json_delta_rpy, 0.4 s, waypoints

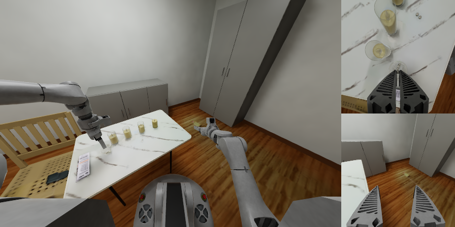R 487 -243 72, 86 -2 -51, -1 -100 2, 119. L 295 464 71, -1 0 -100, -67 -74 0, 9. Base. Camera -117 24 601, 84 0 -55, 0 -100 0

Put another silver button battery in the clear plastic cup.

{"right": {"position": {"x": 0.0, "y": 0.1, "z": 0.2}, "rotation": {"roll": 0.0, "pitch": 0.1, "yaw": 0.0}}, "left": {"position": {"x": 1.4, "y": 1.8, "z": -11.4}, "rotation": {"roll": 0.1, "pitch": -0.1, "yaw": -0.1}, "grip": 0.00}, "base": {"forward": -0.1, "left": 0.1, "turn_left": 0.0}}
